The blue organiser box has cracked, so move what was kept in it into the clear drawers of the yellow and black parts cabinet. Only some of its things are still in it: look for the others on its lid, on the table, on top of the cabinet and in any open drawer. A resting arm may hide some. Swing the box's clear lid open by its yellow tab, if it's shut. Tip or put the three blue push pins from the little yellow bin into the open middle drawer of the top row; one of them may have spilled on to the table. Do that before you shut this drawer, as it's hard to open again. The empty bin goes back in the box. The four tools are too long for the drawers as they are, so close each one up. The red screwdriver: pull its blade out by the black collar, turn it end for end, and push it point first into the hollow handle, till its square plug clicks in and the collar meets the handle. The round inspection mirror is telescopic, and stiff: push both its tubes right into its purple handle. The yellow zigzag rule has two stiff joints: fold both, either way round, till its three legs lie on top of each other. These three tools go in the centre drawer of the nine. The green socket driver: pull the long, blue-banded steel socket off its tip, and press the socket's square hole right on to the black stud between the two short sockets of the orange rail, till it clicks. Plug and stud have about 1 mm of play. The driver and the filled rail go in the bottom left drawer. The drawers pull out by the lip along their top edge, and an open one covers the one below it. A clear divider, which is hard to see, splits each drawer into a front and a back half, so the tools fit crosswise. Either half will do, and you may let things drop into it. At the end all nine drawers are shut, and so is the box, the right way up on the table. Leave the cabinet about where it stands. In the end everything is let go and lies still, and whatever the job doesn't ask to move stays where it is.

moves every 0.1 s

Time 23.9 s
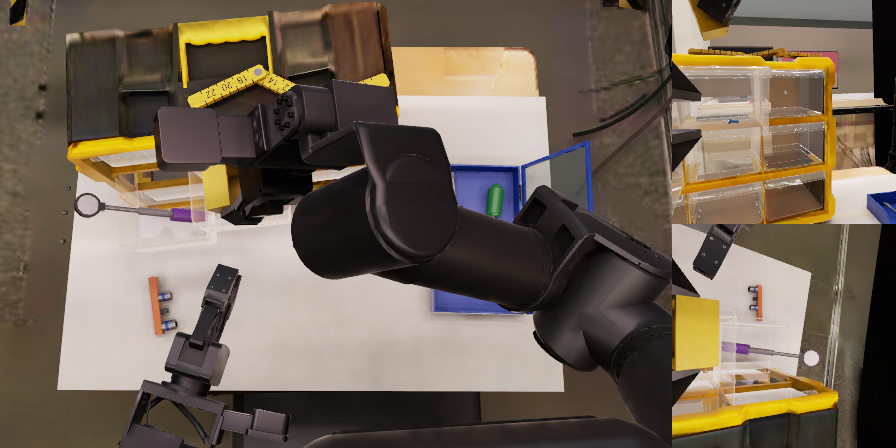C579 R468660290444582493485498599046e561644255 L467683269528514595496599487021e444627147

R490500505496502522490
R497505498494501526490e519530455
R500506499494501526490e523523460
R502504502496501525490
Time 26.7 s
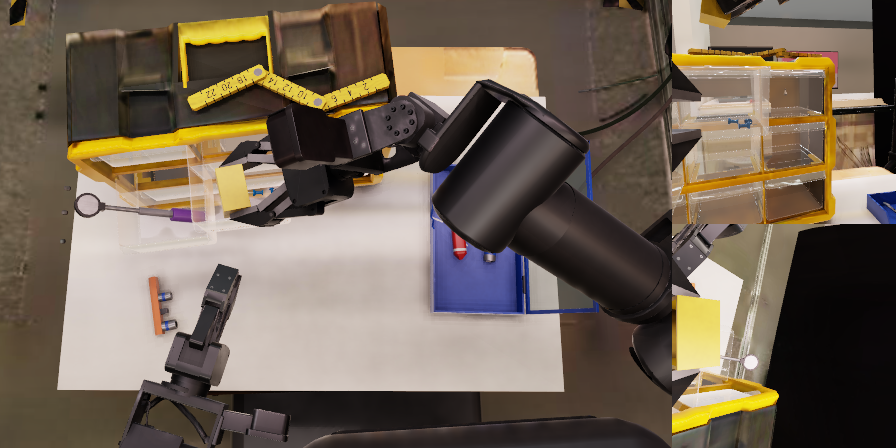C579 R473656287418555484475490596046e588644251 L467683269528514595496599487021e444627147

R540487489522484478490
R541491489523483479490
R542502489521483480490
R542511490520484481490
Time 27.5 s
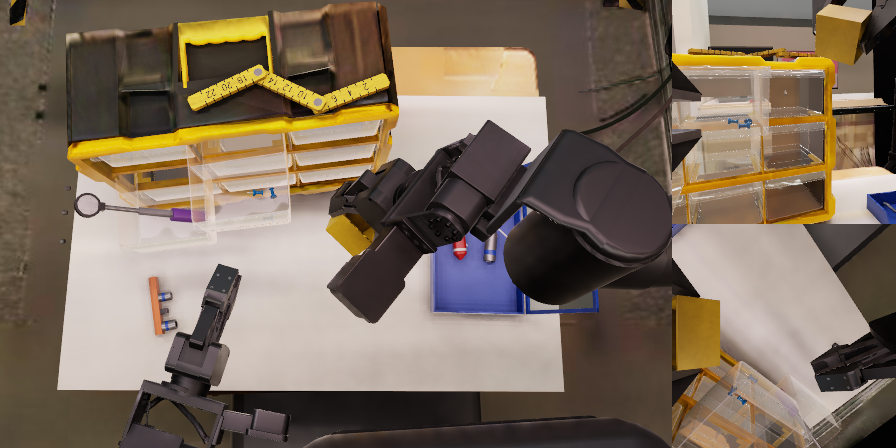C579 R506670281461592505428466561046e610621261 L467683269528514595496599487021e444627147

R542551488516488484490
R542551488516489484490
R541551488516489484490
R542551487515489484490
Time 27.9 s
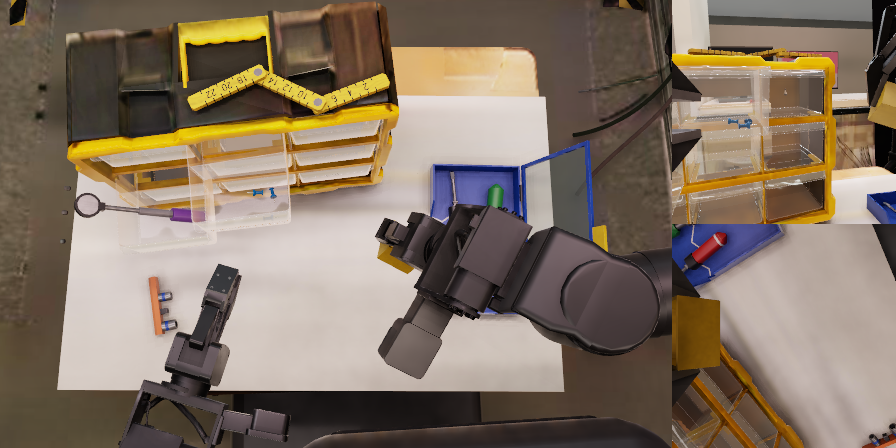C579 R522689279479594526413469539046e616620257 L467683269528514595496599487021e444627147

R543552487515489483490
R543552487515489483490
R543553486515489484490
R544553486515489484490
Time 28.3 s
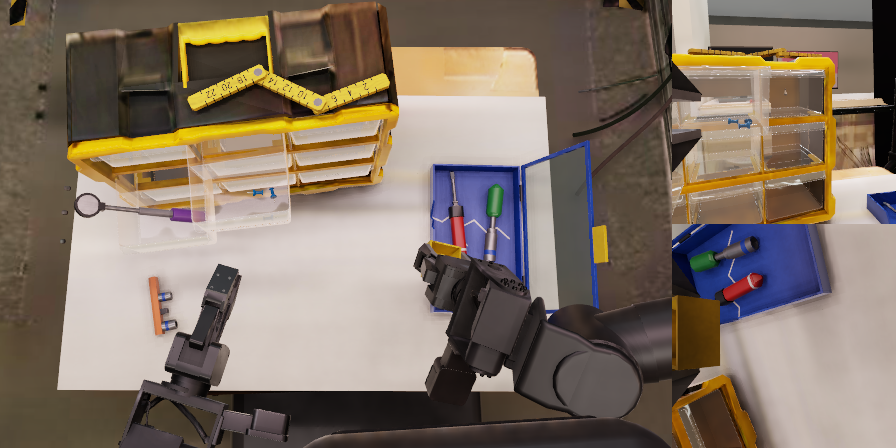C579 R538708277493587548403482517046e618624251 L467683269528514595496599487021e444627147

R543553485515490484490
R540552486515490484490
R528547488509493488490
R519541491505496493490
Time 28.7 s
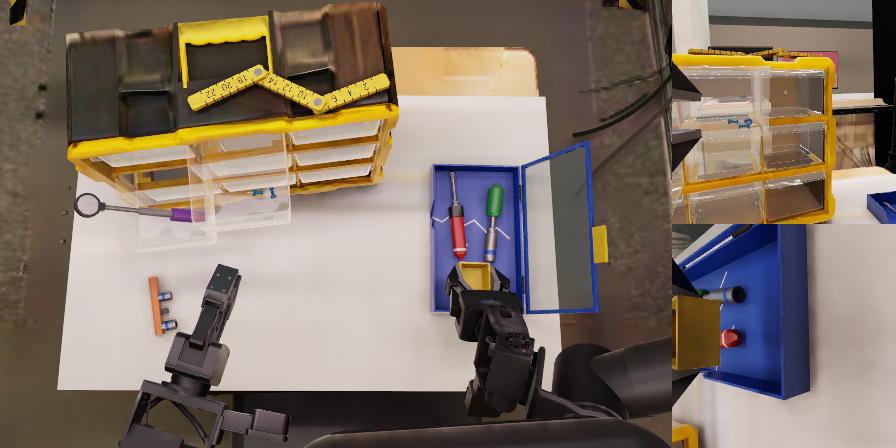C579 R551727273501578563400498504046e615632246 L467683269528514595496599487021e444627147

R507533497503498498490
R504532496
R500524499
R500519499
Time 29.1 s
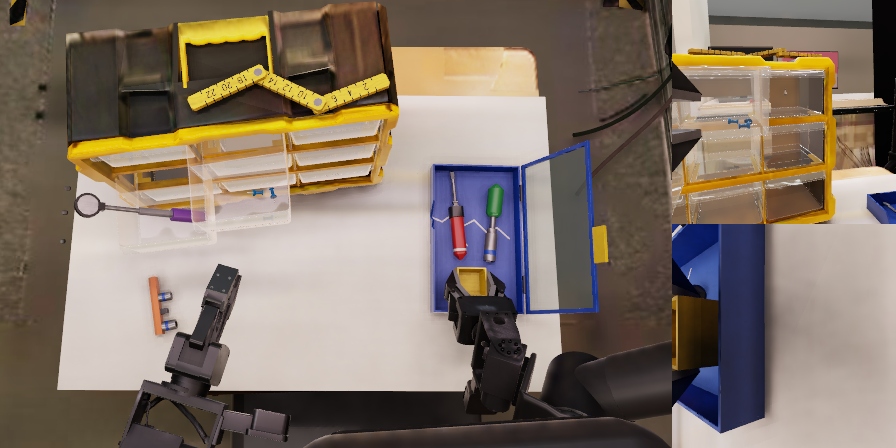C579 R553738273501577564400499502046e611637243 L467683269528514595496599487021e444627147

R501513499
R501508499
R500504500
hold
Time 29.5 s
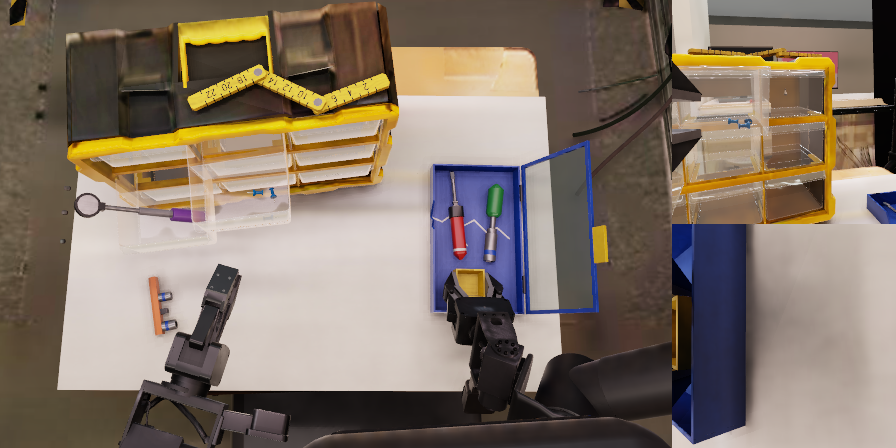C579 R553741272501577564400500502046e609639242 L467683269528514595496599487021e444627147

hold
hold
hold
R500500500500500500514
R500500500500500500512
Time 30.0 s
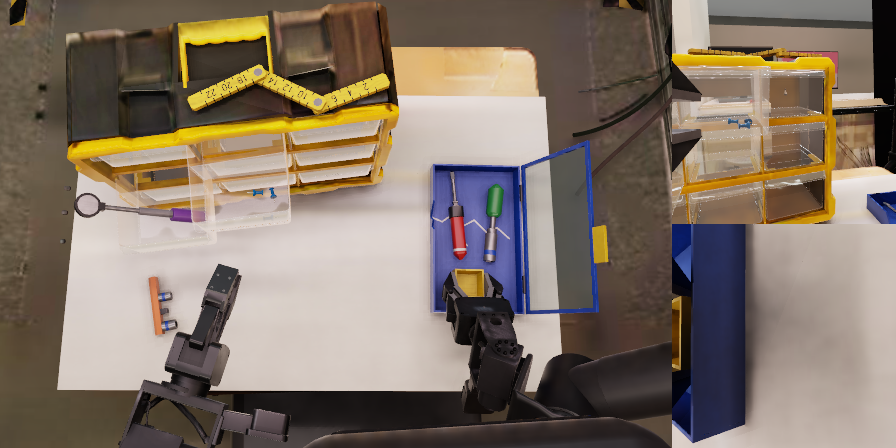C579 R553741272501577564400499502051e609639242 L467683269528514595496599487021e444627147

R500500500500500500509
hold
hold
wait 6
R500493500 L503500504500500500507
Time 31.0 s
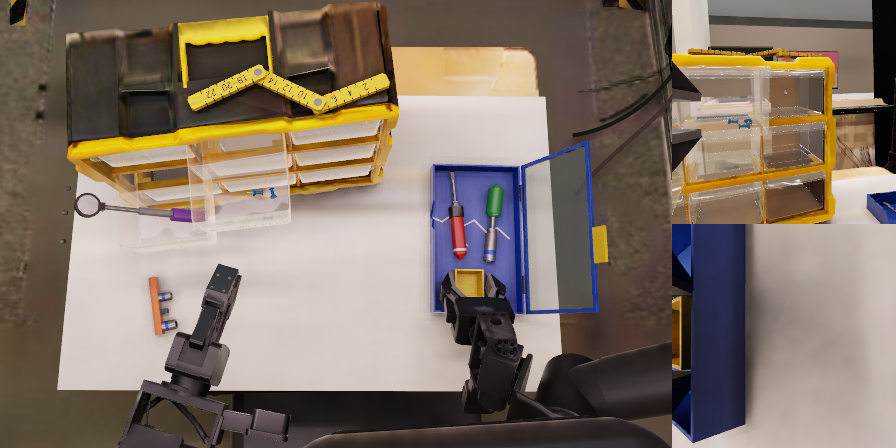C579 R553741272501577564400499502056e610638243 L468683269528514595496599487022e444628148

R501486500 L506500508500500500507
R502471501 L511499517500500500505
R502460501 L515498524
R495451508496506503500 L512497527
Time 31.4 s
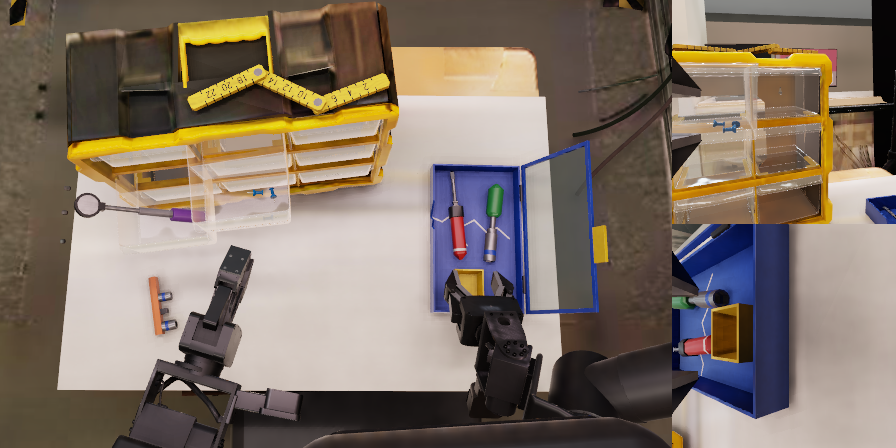C579 R553729272502578563400499504056e615633245 L472683276528515595496599486028e445632151

R490447514492512507500 L506498526
R482441522491516510500 L500499529
R481441523489518511500 L498499533
R478440525489518512500 L496498537
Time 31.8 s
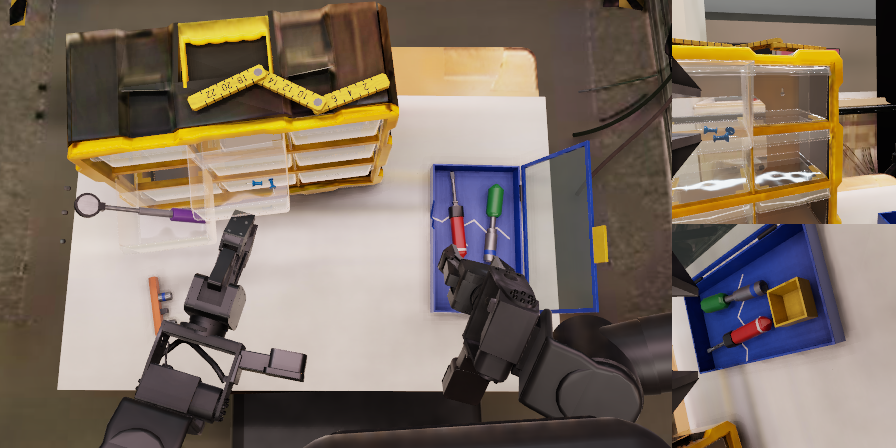C579 R546708278505588547405490529056e619624249 L472683288528515595496599486028e446640158

R479440526490518512500 L495498539
R479440525490519512500 L495498538
R480439525490519512500 L495498536
R478439525490518512500 L495498529
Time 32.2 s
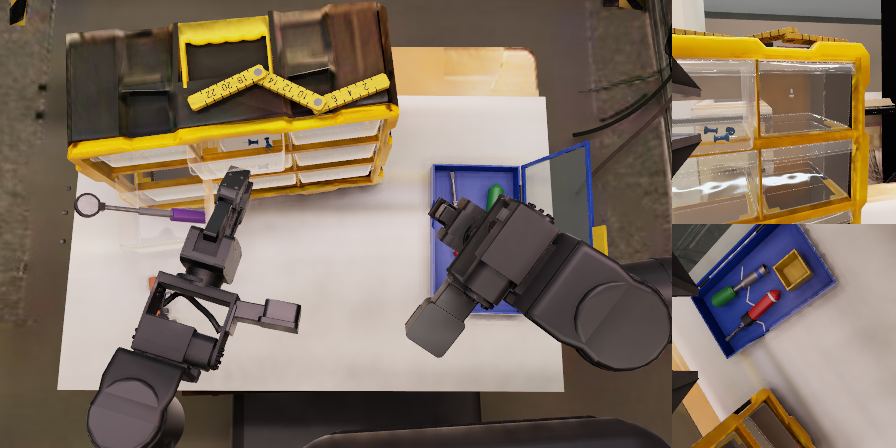C579 R539685286502596529419485557056e618618256 L470683301528515595496599486028e445648169

R478439525490518512500 L496498524
R477442527490518512500 L497499516
R477445529490518512500 L498499511
R476455537490518510500 L499499505
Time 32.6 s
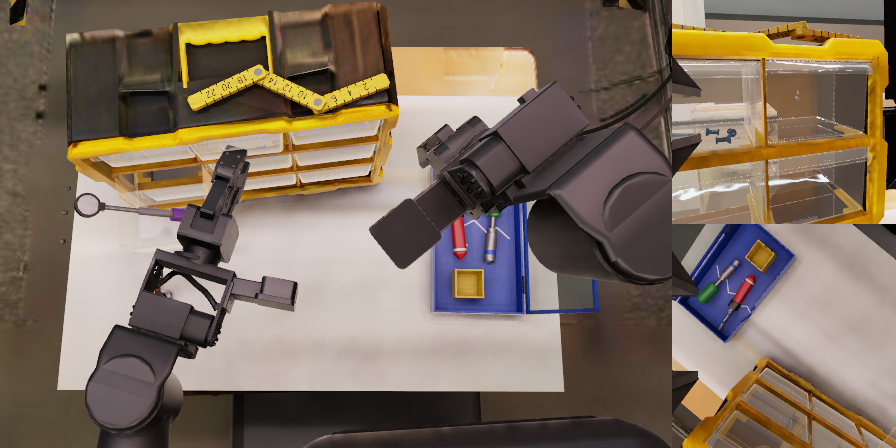C579 R530664295492599512439486578056e612614264 L469683307528514595496599486028e445651173

R475463542490517509500e472484530 L499499503e507502502
R474473547489516507500e469481530 Le508502501
R475478552491515506500
R479486545492512505500
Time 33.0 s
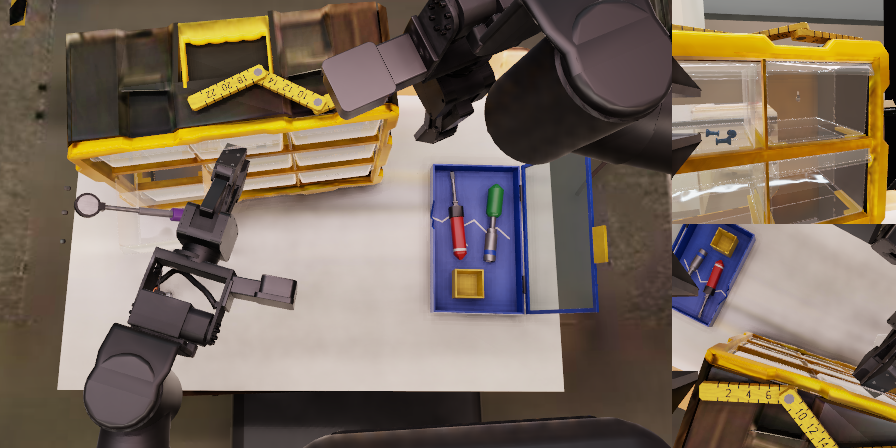C579 R519654313484599498459495591056e599610274 L469683307528514595496599487028e446651174

R483491536492509504500
R489494524495506502500e483483513
R493496515497504501500e491481510
R499496509
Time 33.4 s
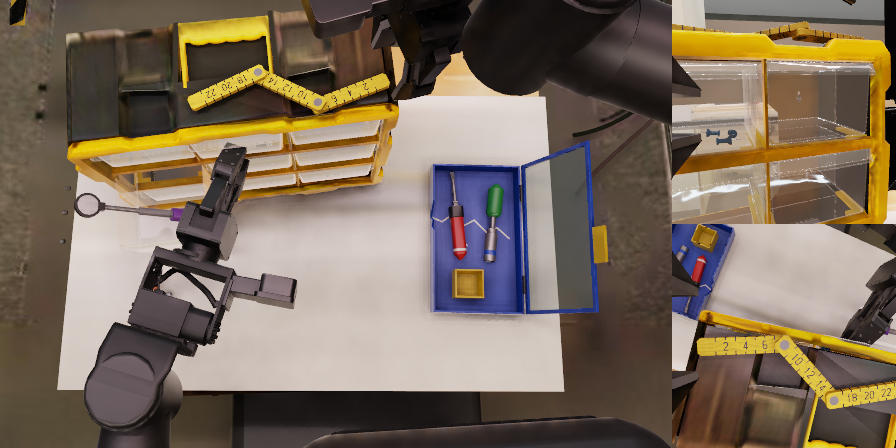C579 R515652321480598493466500594056e593605279 L469683307528514595496599487028e446651174

R499499503
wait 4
L500501501
L500501502
L500500502
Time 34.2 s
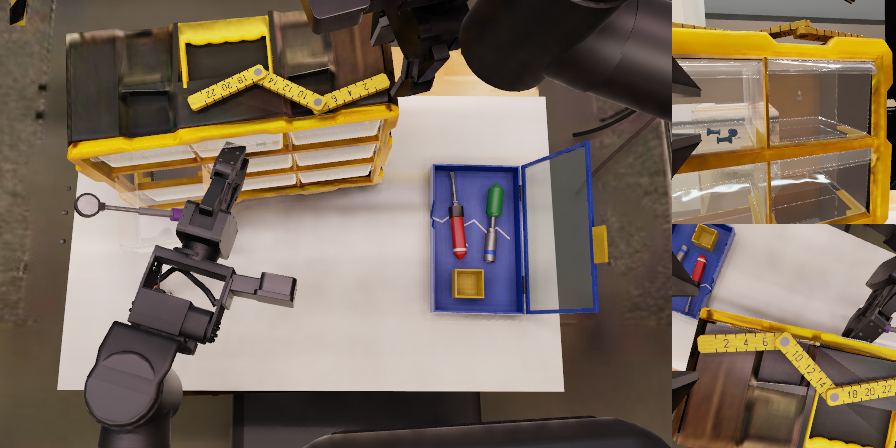C579 R514652322481598493467500594056e592605279 L469683308528514595496599486028e446652174

hold
L500500500
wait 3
R498505501501499497480
R495510503503498493480
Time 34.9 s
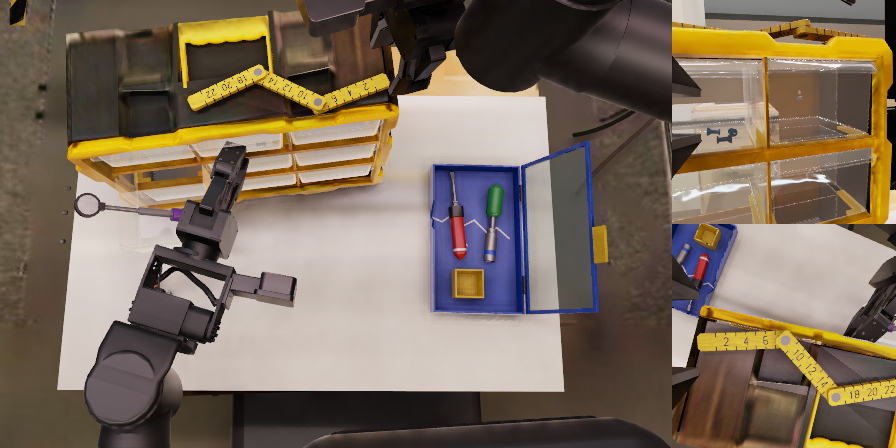C579 R514653322483598494466500594045e590604280 L469683308528514595496599486028e446652174

R493520503504497490485
R492527503504496488500
R496526501502498492500e485494506
R499521500e495497502
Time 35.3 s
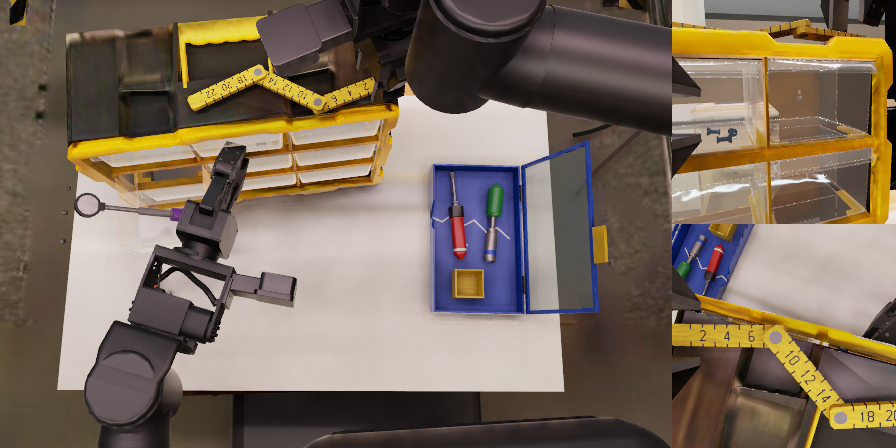C579 R511663323495600498462500592036e584603282 L469683308528514595496599486028e446652174

R503512502
R501509499
R500505499
R500503500
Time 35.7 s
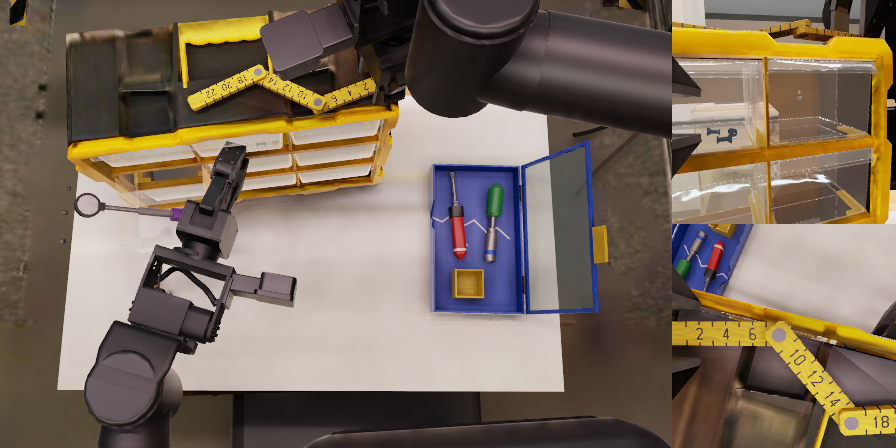C579 R511666323496600498462500593036e584604282 L469683308528514595496599486028e446652174

R500501500
hold
hold
R500501499500500500464
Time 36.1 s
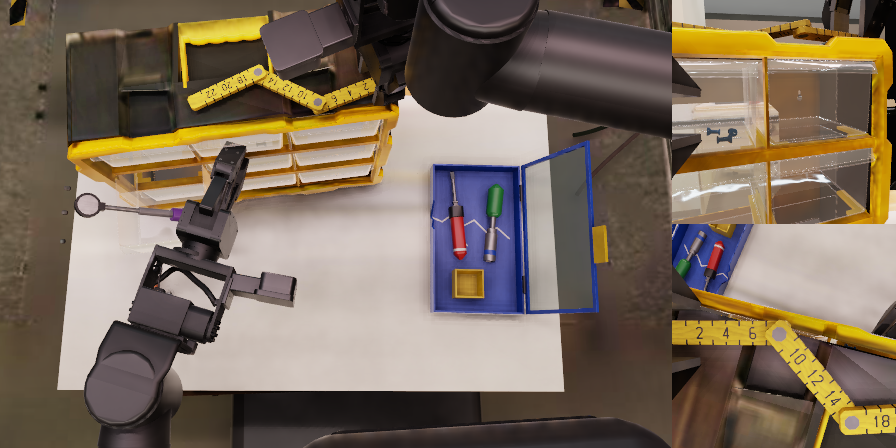C579 R511666323495600498462500593030e583604282 L469683308528514595496599486028e446652174

R500500499500500500464
R501500500500500500476
R501500500500500500483
R501500500500500500483
R501500500500500500483
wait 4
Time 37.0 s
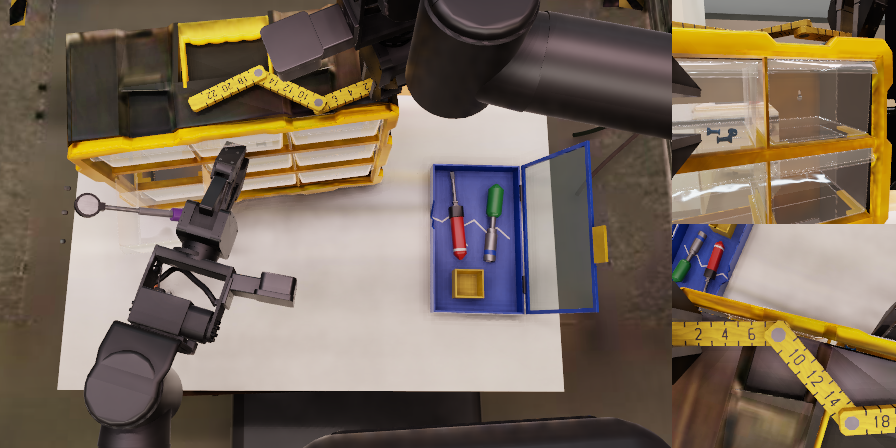C579 R511666323495600498462500593018e584604282 L469683308528514595496599486028e446651174

L501500493500500500512
L502500485500500500512
R500493500 L504501470497501498508
R500485500 L505500460494502496500
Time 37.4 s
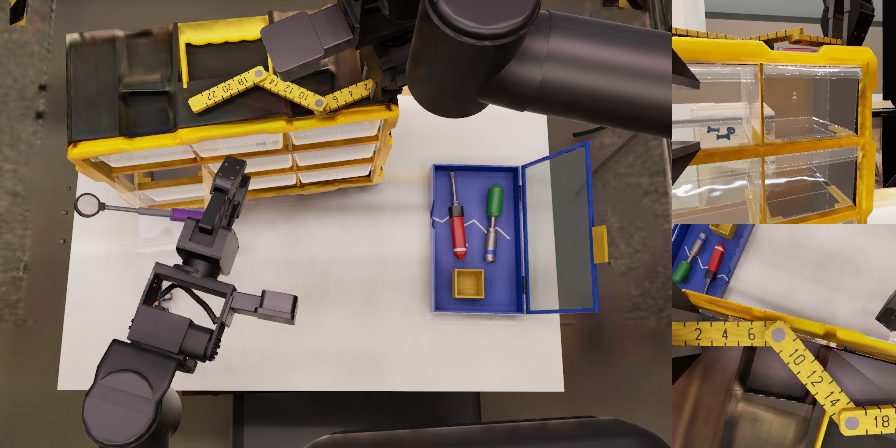C579 R512665323496600498462500592018e584603282 L470682300529515595498599485039e446648168

R500471498 L503498457483505490500
R501463495500500502490 L502497458474507484500
R505478474500501506490 L499493461473508483500
R510497453499502509490e536506487 L500496461472509482500e464476488
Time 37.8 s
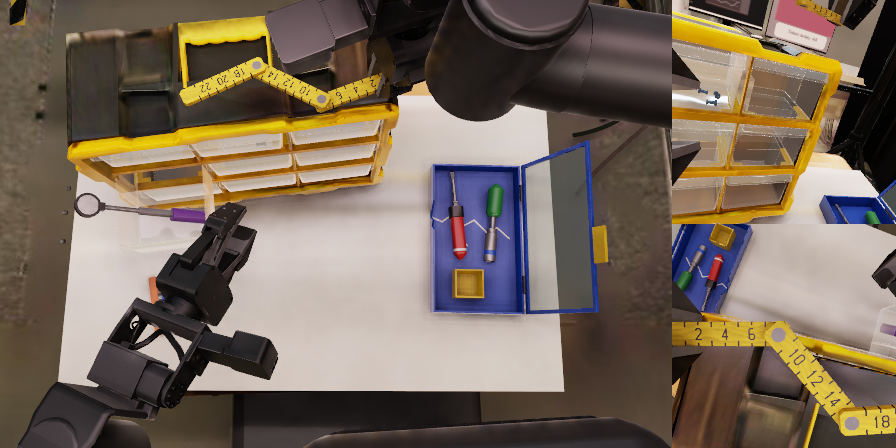C579 R513655316490599498464498593018e590601280 L471681284544537582519585451039e439639159

R511513439497501510490e539518480 L499500464472509482500e460478495
R512515441498501510490 L499505464472509483500
R511525444498502509490 L497510466472509482500
R510533449497502509490 L496513468473508481500
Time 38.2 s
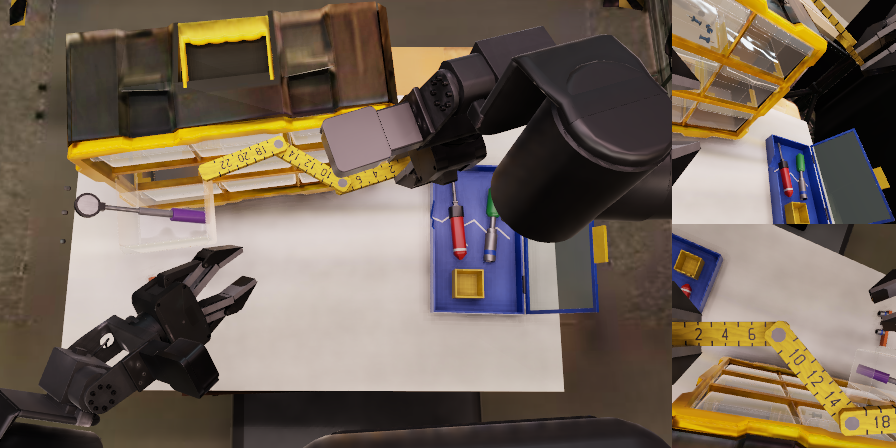C579 R518663294477597497466495594018e605611270 L472682270566549556531551420039e426633159

R509543454496502508490 L495517470473508482500
R510550459496503506490 L496518471474508482500
R510554460496503506490 L496515477479506485500
R510555461495503506490 L497513481483505488500
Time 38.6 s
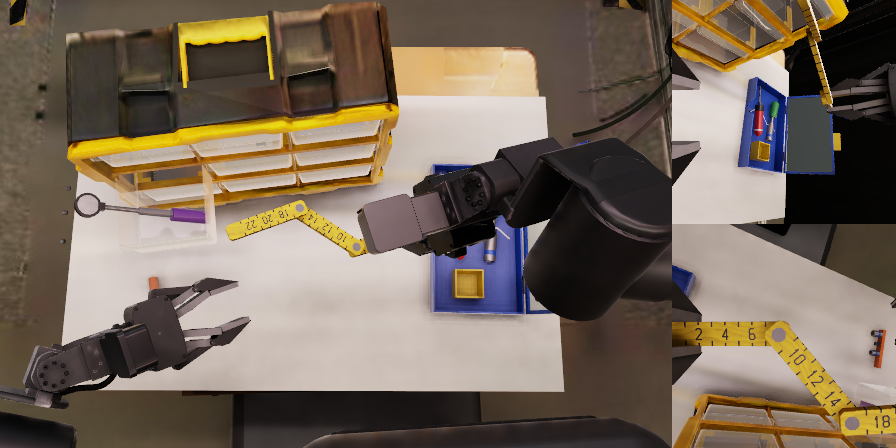C579 R522682279467594494470495595018e614624255 L470688260583545533530513406039e418632164

R511556462495504505490 L499508487488504492500
R511557463495504505490 L499506492493503495500
R511555463495503505490 L500503496497502498500
R512554464496504505490 L500502498e513507496
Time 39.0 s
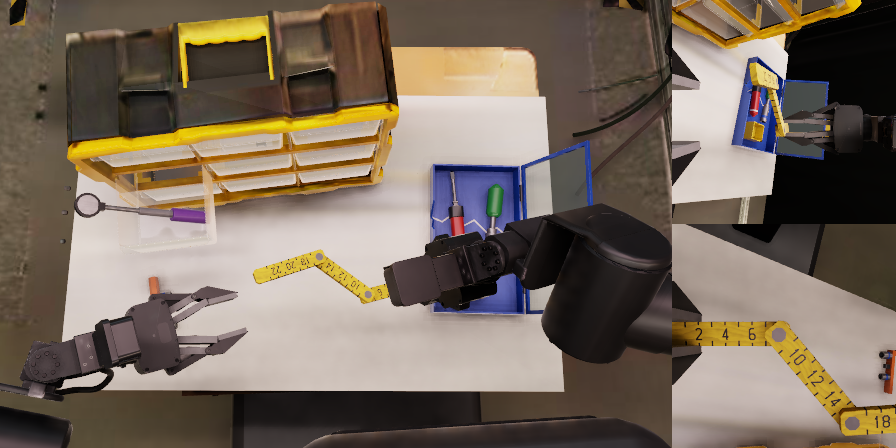C579 R526704266458591492475497597018e621630239 L469690257587542526527503404039e417633166

R510545470497503504490 L501500498e516508494
R509538473496502503490 L501499501
R505525483497502502490
R505517489
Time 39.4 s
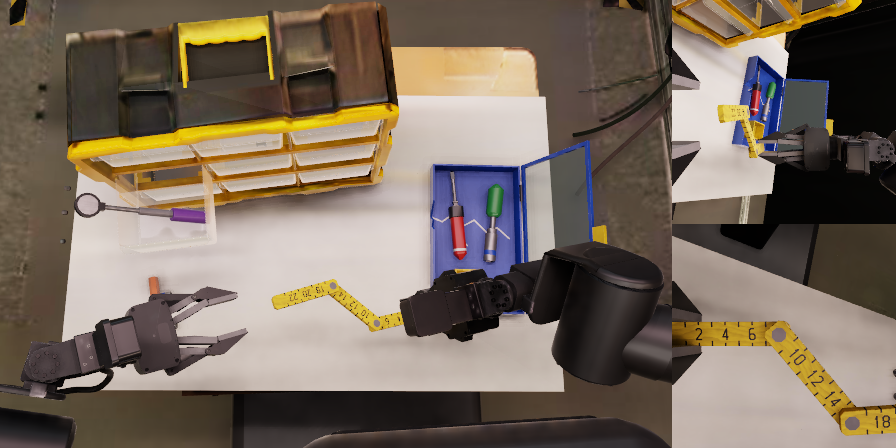C579 R528717257455588490478500598018e623632231 L470690257587542526528503404039e420635165

R502507496 Le511505497
R501503498 Le511505497
hold
hold
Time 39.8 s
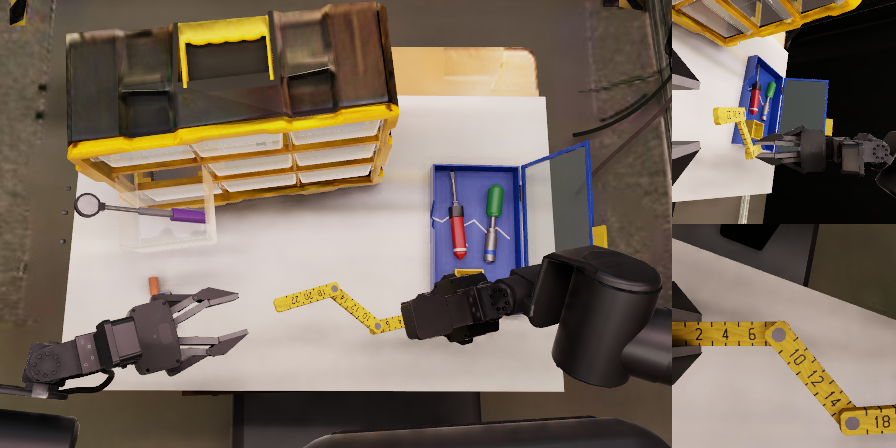C579 R529718256455588490478500598018e623632231 L470690257587542526528503404039e422636164

hold
hold
hold
hold
hold
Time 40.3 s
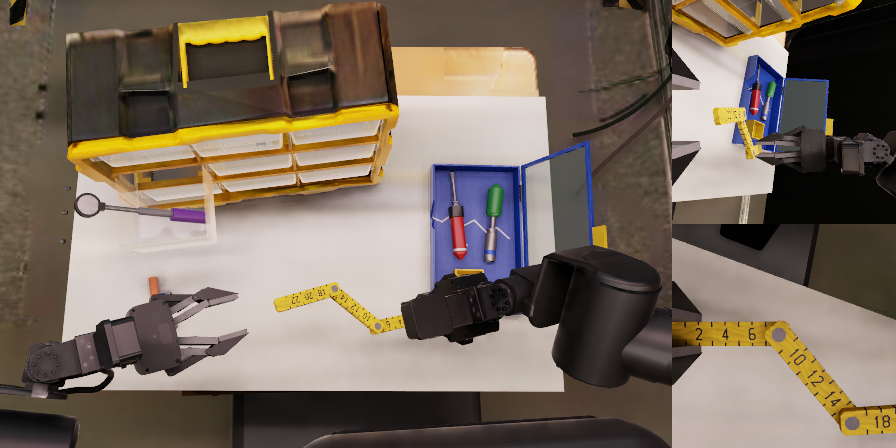C579 R529718256455589490478500598018e623632231 L470690257587542526527503404039e423636164

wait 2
L507502501
L514505503
L525508506
L533511508500499499500e523517504
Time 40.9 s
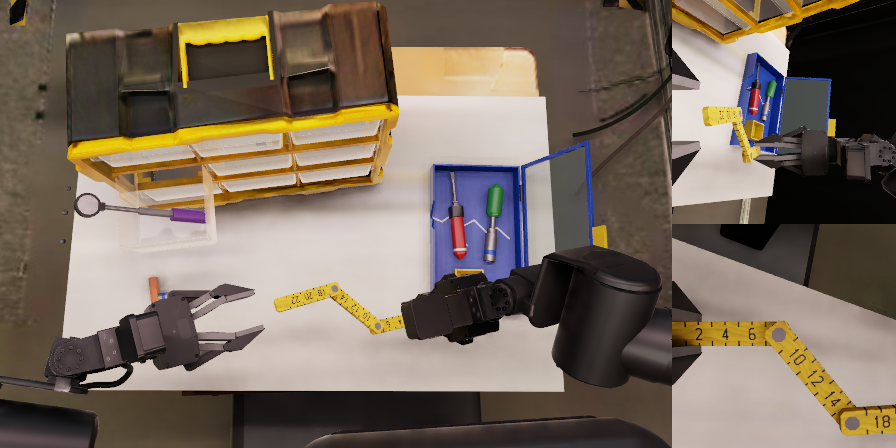C579 R529718256455589490478500598018e623632231 L476693258586543526528503404039e425638165

L529509507e525516503
L521507505
L511505503
L508504502
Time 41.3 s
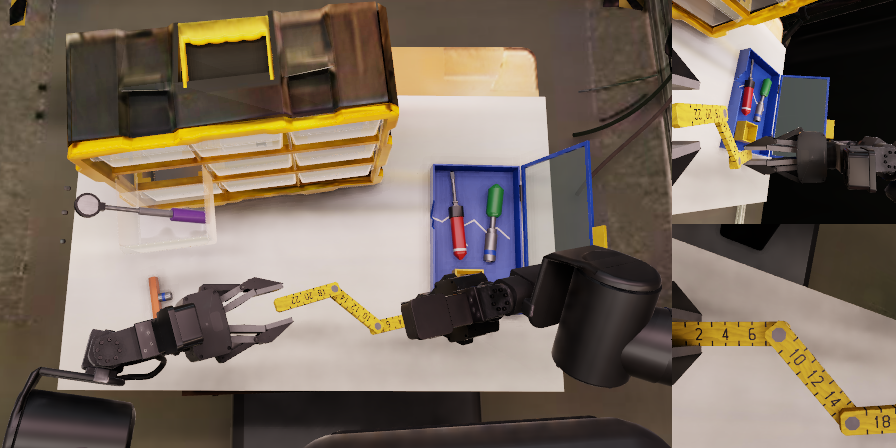C579 R529718256455589490478500598018e623632231 L484696260587542527528503404039e431643167

L504502501e509504500
L502501500e508503499
hold
hold
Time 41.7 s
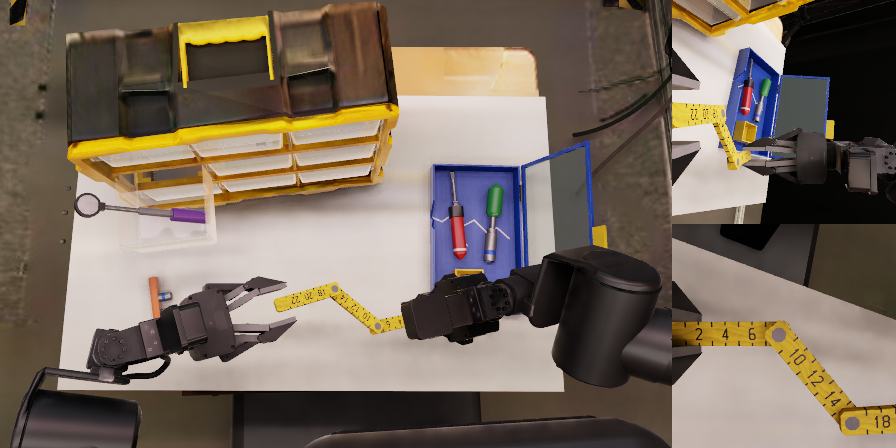C579 R529718256455589490478500598018e623632231 L484696261587542527528503404039e433643167

hold
hold
L500500500500500500461
L500500500500500500461
L500500500500500500473
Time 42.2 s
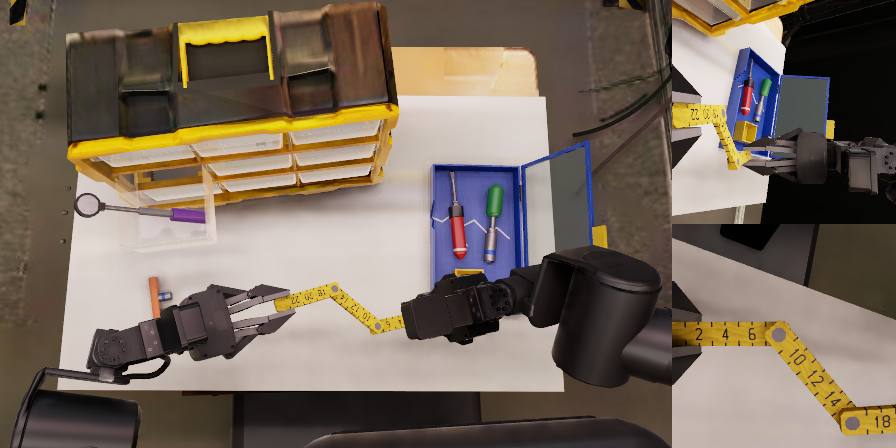C579 R529718256455589490478500598018e623632231 L484696261587542527528503404018e433644167

L500500500500500500483
L500500500500500500483
L500500500500500500483
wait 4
R498499498 L502501502
R496498496 L503503505499501500490
R489495491 L509505508499502500490
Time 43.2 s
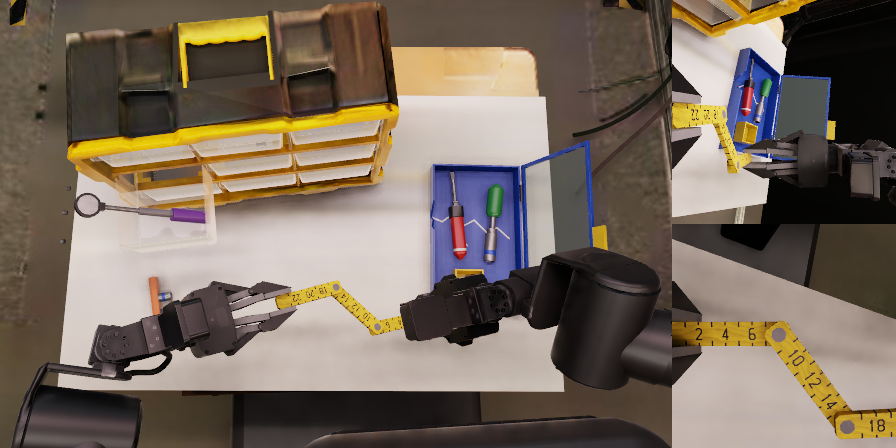C579 R528718256455589490479500598018e623633231 L485697262587542526528502404018e434645168

R484493488 L514506510499503500490
R480491490 L518507507499504499490e513512512
R479491494 L520506504498504499490e517512510
R479491500 L521506499
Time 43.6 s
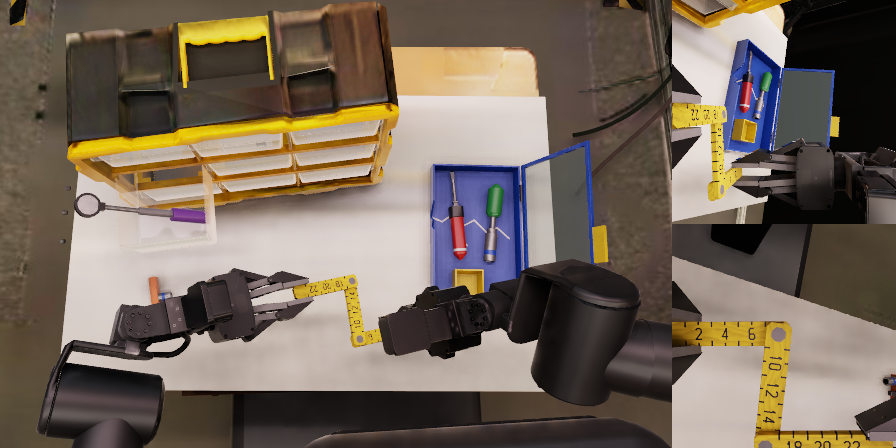C579 R521715252455589489478501598018e619636231 L491700265588543522524500403018e438649173

R481491505 L521505496
R485494507 L517504493
R488495509 L514502492
R492497506 L509501493
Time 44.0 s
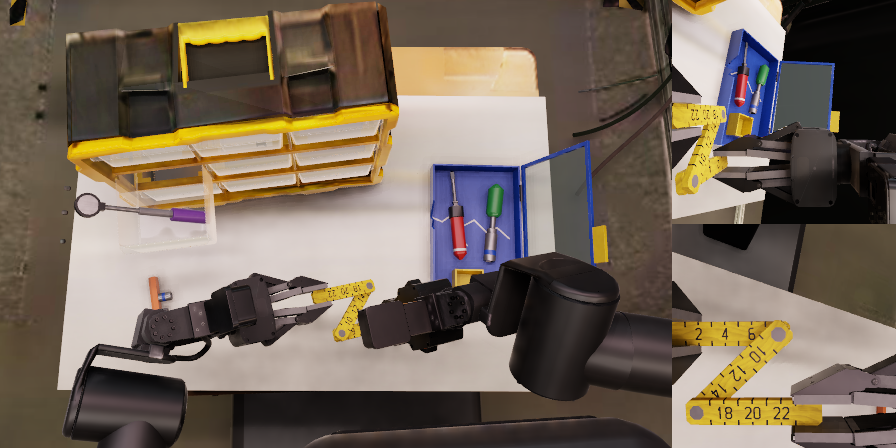C579 R516713254455589490478500598018e615638234 L497702263588543521523500403018e443650172

R495498504 L506501495
R498499502 L503500497
R499499501 L502500498
L502499498
L502499498
L502499498
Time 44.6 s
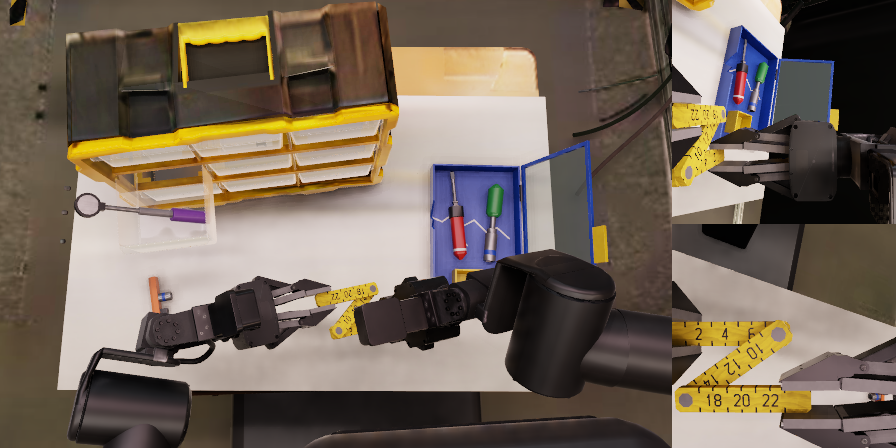C579 R515713255455589490478500598018e614639235 L498702262588543521523500403018e444649171

L502500499
L501500499
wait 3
L500500500500501500514
L500500500500501500511
